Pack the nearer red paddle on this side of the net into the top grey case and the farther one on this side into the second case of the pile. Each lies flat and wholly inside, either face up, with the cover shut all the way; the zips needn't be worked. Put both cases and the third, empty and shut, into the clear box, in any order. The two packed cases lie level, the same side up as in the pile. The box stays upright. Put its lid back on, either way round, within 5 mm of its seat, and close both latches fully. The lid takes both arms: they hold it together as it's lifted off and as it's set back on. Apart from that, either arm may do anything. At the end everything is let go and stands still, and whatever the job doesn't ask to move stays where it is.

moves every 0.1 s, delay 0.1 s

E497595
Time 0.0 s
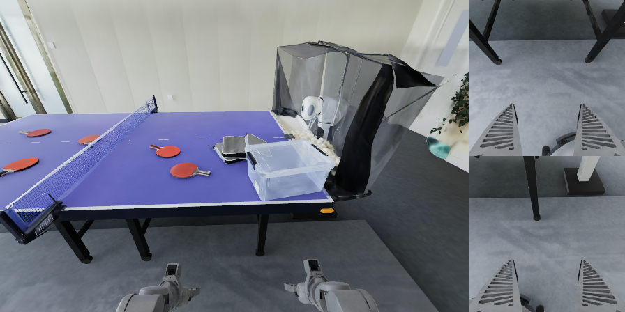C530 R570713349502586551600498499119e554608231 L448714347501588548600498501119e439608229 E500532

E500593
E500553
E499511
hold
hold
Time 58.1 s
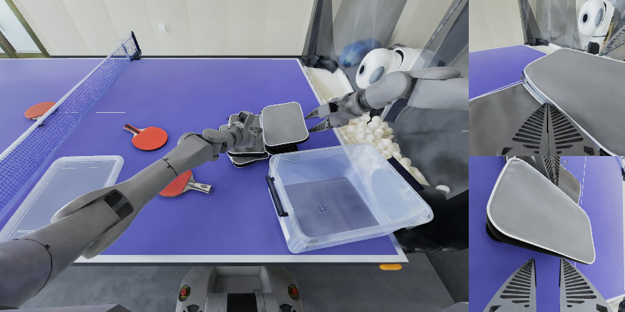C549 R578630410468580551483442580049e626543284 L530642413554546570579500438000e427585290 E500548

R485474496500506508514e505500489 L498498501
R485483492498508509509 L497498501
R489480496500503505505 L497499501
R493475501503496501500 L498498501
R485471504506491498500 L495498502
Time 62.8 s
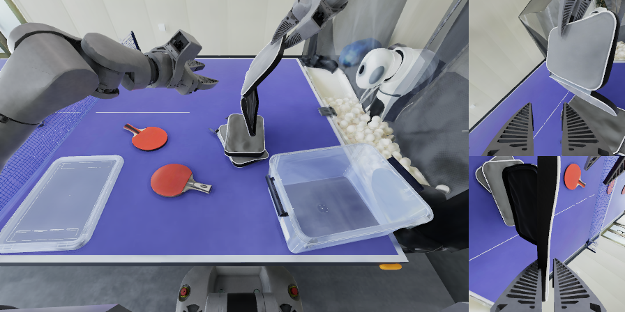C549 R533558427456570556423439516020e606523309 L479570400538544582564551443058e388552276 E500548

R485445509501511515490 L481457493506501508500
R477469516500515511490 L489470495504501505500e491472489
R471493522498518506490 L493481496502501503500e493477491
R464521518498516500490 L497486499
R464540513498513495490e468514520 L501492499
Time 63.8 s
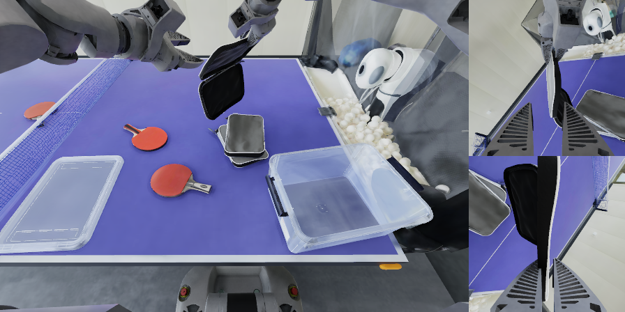C549 R507562437485566573442434548020e585525319 L472555398534543584557561445058e384538272 E500548

R479505493500504498490 L498495501
R492501497
R497500498
hold
hold
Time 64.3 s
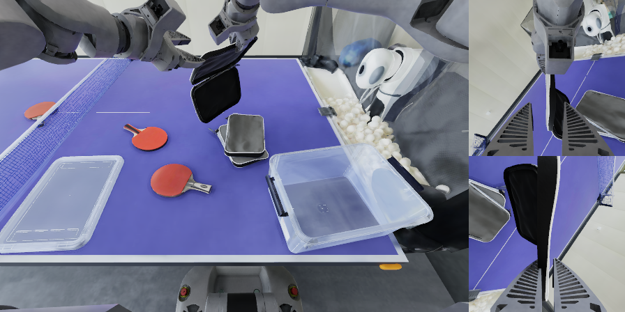C549 R500564435491567574443435551020e576525321 L472555398534542584557562446058e383537271 E500548

hold
hold
hold
L502502504
L504504508
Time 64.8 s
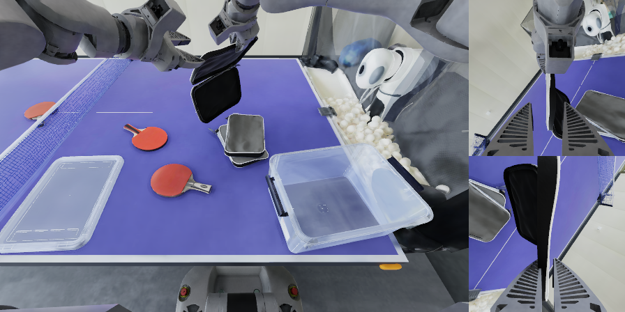C549 R500564435491567574443436551020e576525321 L472555398534543584557561445058e384537272 E500548

L507505518501500499491
L510509524501500499491
L512510525501500499488
L512507525502501499494
L509504518501501499495
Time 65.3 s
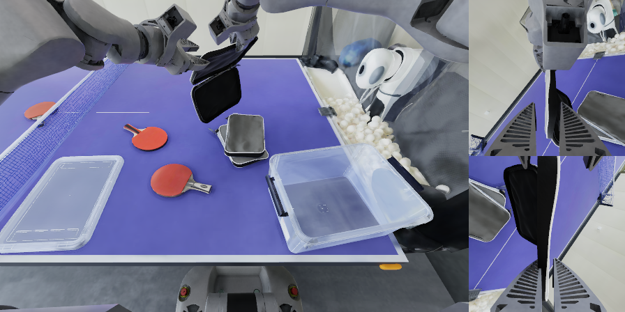C549 R501564435491567574443436551020e576525321 L476562409535542584557561446042e387540279 E500548

L505501512
L502498506
L500496503
L500496502501499500460
L500496501501499500460
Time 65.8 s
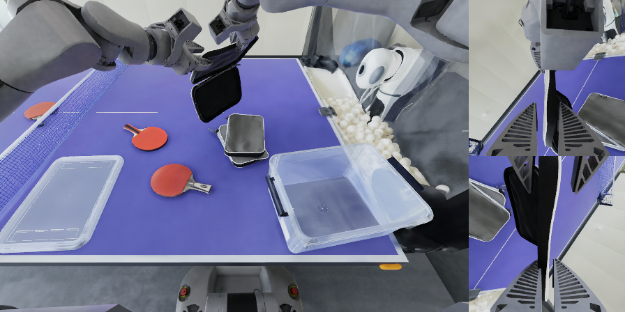C549 R501564435491566574443435551020e576525321 L478564411536542583558560445031e389541282 E500548

L498495502502499501480e499496499
L497495502502500501483
L497494502501500500483
L498495502501499500483
L498495502
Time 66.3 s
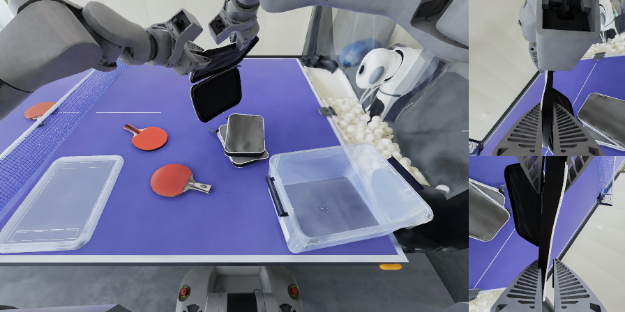C549 R501563435491566574443435551020e576525321 L478564411536542583557561445018e389540282 E500548

R499501499 L498496501
R499502499 L498496501
R499502499 L498496501
R499502498 L498496501
R500502498 L498496501
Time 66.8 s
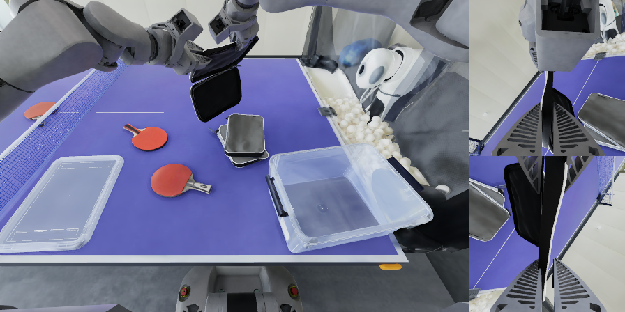C549 R500563435491566575443435551020e575525321 L478563411535542584558561445018e389540283 E500548

R500502498 L499497501
R500502498 L499497501
R500502498499500500514 L499497501
R500502498499500500506 L499497501
R500502498499500500505 L499497501
R500502499
R500502499
R500501499
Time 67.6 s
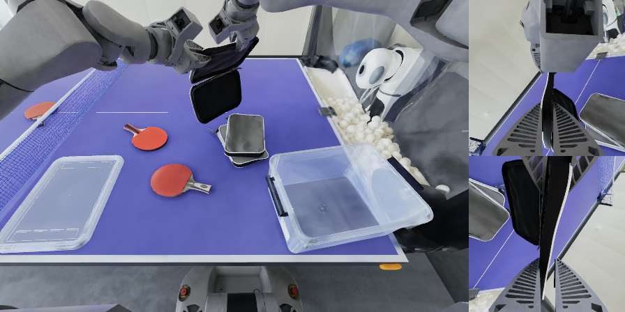C549 R500563435491566574443435551026e575525321 L478563412535541584558561446017e389540283 E500548

R500501499500500501525
R499501499500500501525
R500500500500500500514
R500497501 L501501499
R499497500
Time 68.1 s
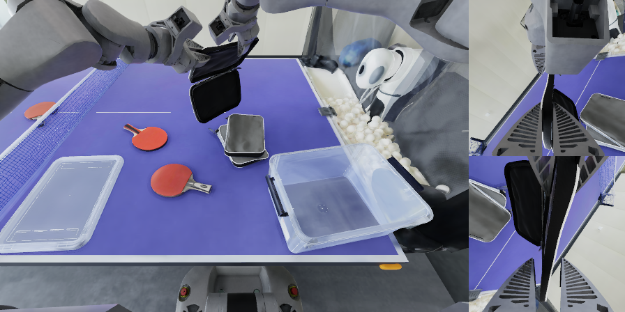C549 R501564435491567574443436551049e576524321 L478562412534541584558562446017e389540283 E500548

R499498500 L501502499
R499498500 L501502499
R501483484 L501501499
R502468468
R508452471500500502500
R511446480498500503500e516461491
R517438491496499504488e513456489 L512494484499504498490
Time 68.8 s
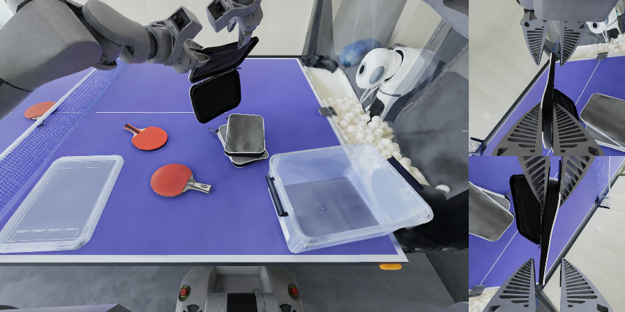C549 R501552424489568572443436552049e581518320 L478562412535541584558562446017e389540282 E500548

R521428499496498505488 L523487470497507496490
R529434496496499507478 L531481459497509495490
R533447489495499508486 L533480455496509495490
R534468483495499510487e533482481 L534480453496510495490
R532483481496500511495e540489477 L534478453496510495490
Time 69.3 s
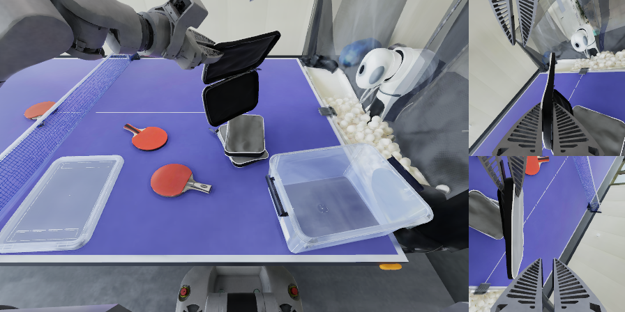C549 R512525419479573565449435556019e588503315 L491553396549541577555554436017e387539280 E500548

R526488487498500508500 L535477453497510495490e498492499
R518492493498500505500 L535475454497509495490e499490501
R508496496 L533469457498509495490
R504499499e505489492 L533469457498509496490
Re504486491 L535472455498509496490
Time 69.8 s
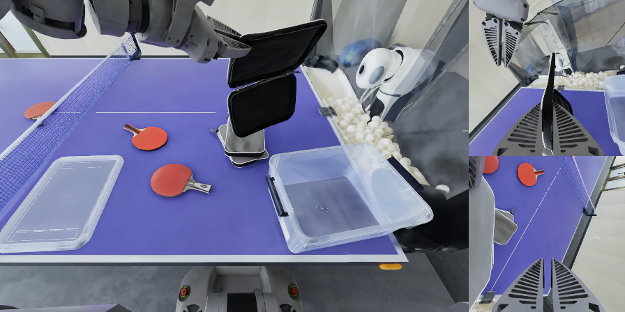C549 R520522414471574561455433560014e599501309 L509542372565541564548544424017e387536280 E500548

R501492501 L536473455498509496490e505483511
R500495500 L537475454497509497490e504474510
L535471456498508497490
R502502500e502491494 L536473456498508498490
Re502488492 L539479455496508498490
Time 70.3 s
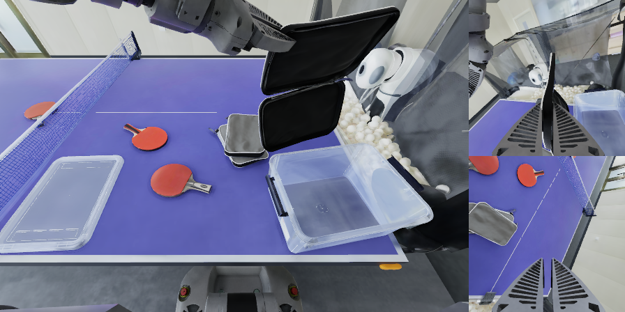C549 R520522415471574561456433560014e600498307 L528532349576541549537534414017e391528288 E500548

R498493499 L540482454496508499490e516461516
R499497500 L541485454495508500490e519458516
L540487455495506501490
L541492455494506502490
Re502490493 L537496460495506502490
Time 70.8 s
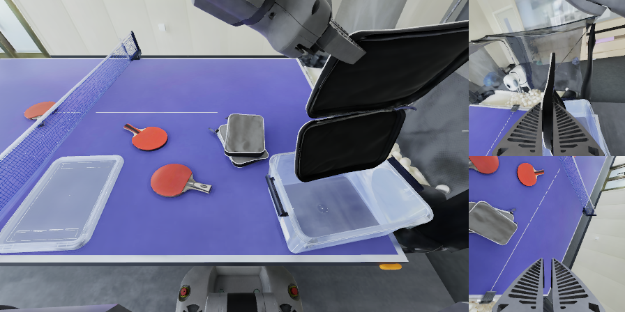C549 R520521415471573561455433559014e600495306 L549529326581548533525523406017e401512298 E500548

Re502489493 L532499466496505502490
R500494499 L521500476497503502490
L514498485498502501490
L507498493
L502499497
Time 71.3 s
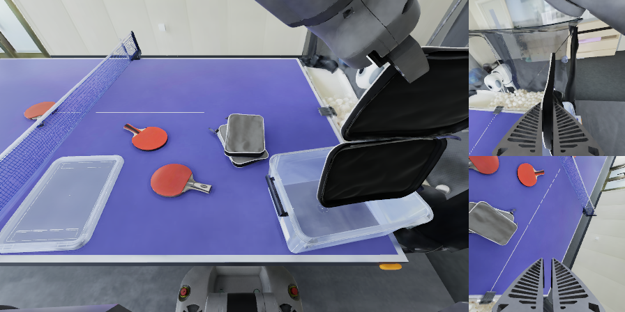C549 R520521415471573561455433559014e600493304 L560530314582552525519517403017e412503305 E500548

hold
hold
hold
hold
hold
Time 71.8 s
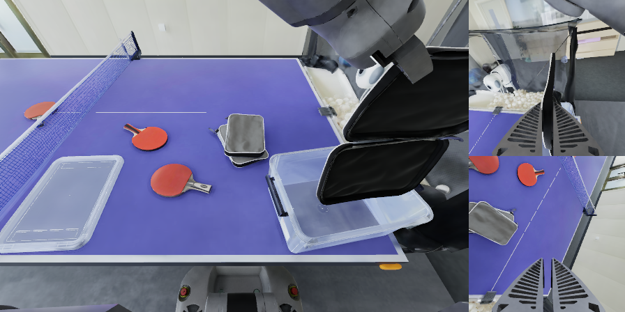C549 R521521415471573561456433559014e600493304 L561530314582552525519517403017e412503305 E500548

hold
L500507499
L500514499
L501533499498500499490
L501548499497500499490
L500563496495500500490
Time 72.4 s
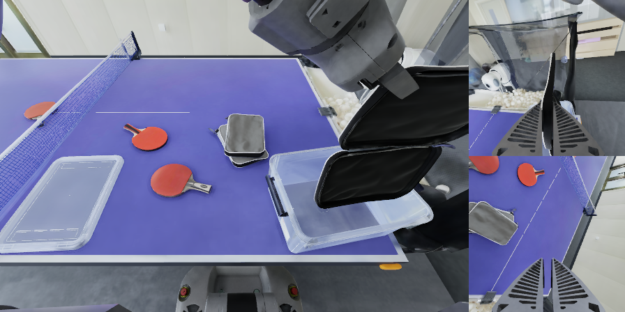C549 R521521415471573561456433559014e600493304 L561538314582552525519516403017e411510306 E500548

L500570495495500500490
L500572494495501499490
L500572493494501499490
L499559494494500500490
L499546495495500500490e497542490
